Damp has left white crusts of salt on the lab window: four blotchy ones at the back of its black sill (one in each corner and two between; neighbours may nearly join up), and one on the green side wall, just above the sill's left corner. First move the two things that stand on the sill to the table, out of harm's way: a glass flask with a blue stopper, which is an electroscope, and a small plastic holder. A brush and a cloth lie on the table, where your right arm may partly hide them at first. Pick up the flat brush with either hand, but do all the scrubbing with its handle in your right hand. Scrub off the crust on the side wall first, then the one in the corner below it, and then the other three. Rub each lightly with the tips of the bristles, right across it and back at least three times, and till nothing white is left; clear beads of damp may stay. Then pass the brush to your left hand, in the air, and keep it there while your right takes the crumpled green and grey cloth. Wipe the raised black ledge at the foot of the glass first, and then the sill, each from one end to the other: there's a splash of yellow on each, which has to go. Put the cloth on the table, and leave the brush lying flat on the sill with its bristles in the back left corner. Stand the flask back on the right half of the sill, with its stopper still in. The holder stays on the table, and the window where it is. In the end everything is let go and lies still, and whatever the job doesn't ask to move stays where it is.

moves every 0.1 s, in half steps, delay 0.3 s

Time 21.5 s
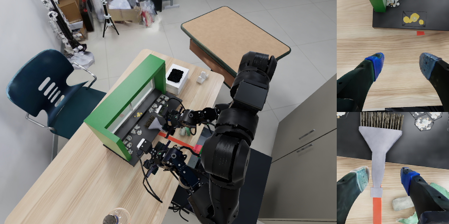C560 R498703351451581532540488591040e579662348 L484696310453584526552503585047e538655251

R550466573547454495500e571458576 L528504589504502498500e515532580
R552468573546454493500e570444579 L534506590503502496500e522528585
R551468575546454493500 L536506591
R545470567541458493500 L536504590502500495500
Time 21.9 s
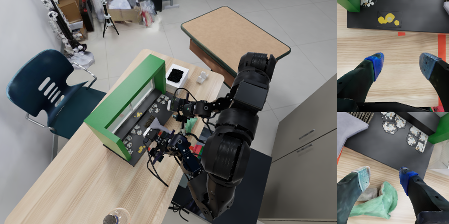C560 R509697365443572539508457590037e591656362 L489698323454585525552504585047e537660262

R539474556535464494500 L532504582
R528484538523474497500 L524502571
R519490524516484496500 L521502556501502497500
R510496511507492496500 L512500538
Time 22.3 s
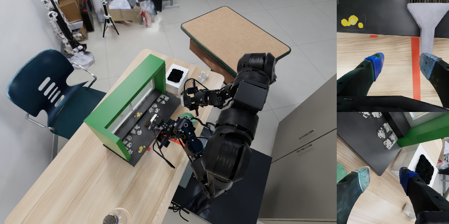C560 R518692378435564541484435574037e601645376 L496700337456587524552503585047e540663275

R504498503 L508498530
L503498514
L501498506
hold
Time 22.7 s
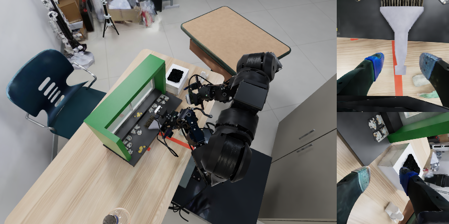C560 R521690383432561541475428565037e604637382 L499701347458587524552502585047e540664283

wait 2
L495510503
L490520503
L484536504
L476548505500498500500
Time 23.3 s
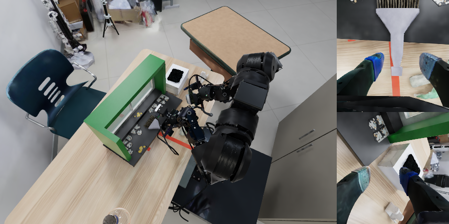C560 R521690383432561540475428565037e604636382 L499701348457587525553502585047e540664285

L478544504
L485534505
L487520506
L491514504
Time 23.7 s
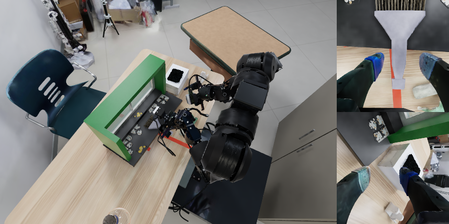C560 R521690383432561540475428565037e604636382 L496709349457587524552502585047e538664286

L495506503502498499461
L498502501502498499461
L501500502501500497475e491500496
L500500500499500498489e491500496
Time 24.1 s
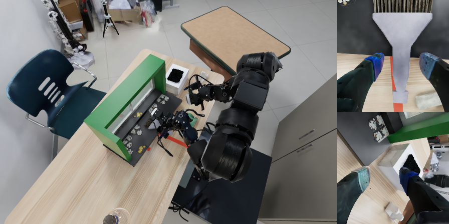C560 R521690383432561540475428565037e604636382 L494712350457587524552503585040e537664287

L497500499500502500489
L497502495498500501489
L504494491
L510484493
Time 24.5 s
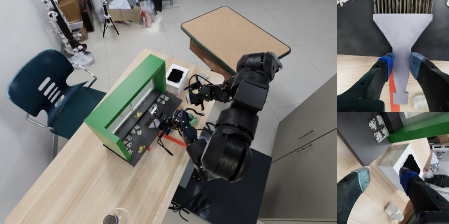C560 R521690383432561540475428565037e604636382 L494712351457587525552501585020e537664288

L515464490
L524454486
L521460489
L517472489
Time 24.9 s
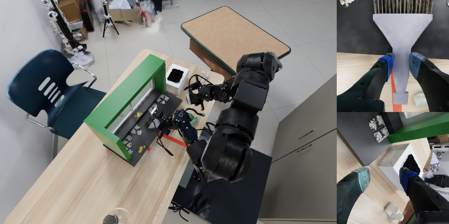C560 R521690383432561540475428565037e604636382 L495708350457587524552502586020e537664286

L512488492
L505496497
hold
hold
